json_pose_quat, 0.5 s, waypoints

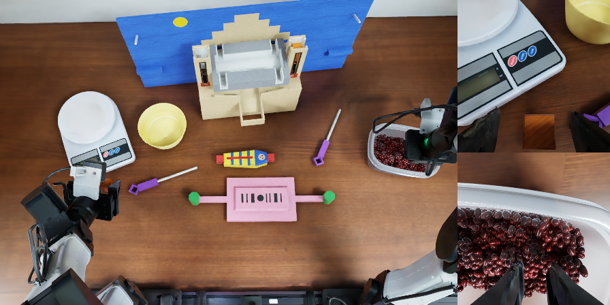R 330 -383 56, 17 -2 -99, -11 -99 0, 16. L 269 334 50, 75 -12 -65, -15 -99 0, 62. Camera 29 38 895, 35 1 -94, -1 -100 -1
{"right": {"position": [0.330, -0.383, 0.056], "rotation": [0.007, 0.995, -0.054, 0.083], "gripper": 0.016}, "left": {"position": [0.269, 0.334, 0.050], "rotation": [0.033, 0.907, -0.069, 0.415], "gripper": 0.062}}

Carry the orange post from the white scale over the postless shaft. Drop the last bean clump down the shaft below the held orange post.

{"right": {"position": [0.331, -0.384, 0.051], "rotation": [0.007, 0.995, -0.052, 0.083], "gripper": 0.015}, "left": {"gripper": 0.000}}
